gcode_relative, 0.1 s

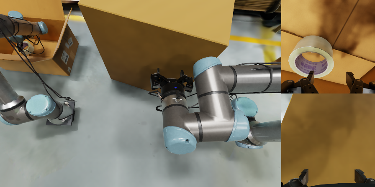R 81 -99 563, 88 -7 -47, 7 100 -1, 88. L 528 963 97, -14 51 -85, -96 -26 0, 66. Camera -196 19 1079, 33 -1 -94, 1 -100 1

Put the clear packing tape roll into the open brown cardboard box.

T1 G91 G1 X0.0 Y0.0 Z0.0 A0.0 B0.0 C0.0 S87.5
T2 G91 G1 X0.3 Y0.4 Z-0.1 A0.0 B0.0 C0.0 S87.6
